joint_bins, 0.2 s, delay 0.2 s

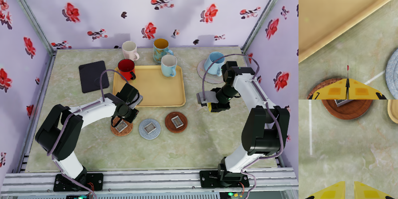R joints -2 94 73 -71 -15 -97, 282 -271 120, -2 26 -96, 100 9 0, 9. L joints -36 98 57 -30 -1 -1, 295 94 42, 28 -18 -94, -56 -83 0, 1. Camera -158 16 955, 51 -1 -86, -2 -100 0

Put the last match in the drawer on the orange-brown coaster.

128 128 128 128 128 128 25 133 111 112 131 135 142 0
